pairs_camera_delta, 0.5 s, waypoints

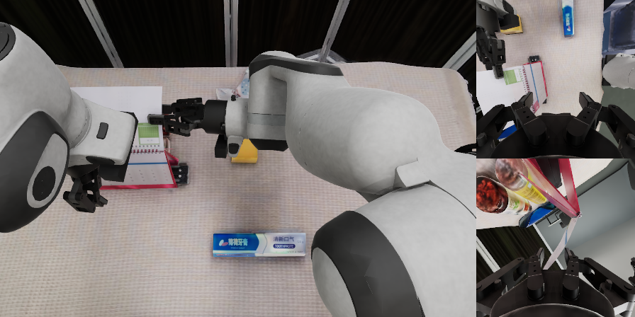R -176 -100 744, -99 -7 11, -13 59 -80, 40. L -224 29 571, -2 37 93, -11 92 -37, 85. Camera 853, 1 -36 -93

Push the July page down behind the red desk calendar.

R: position x=-4 y=+17 z=+60 rotation rx=-39.3 ry=+2.3 rz=+7.6 grip=-1
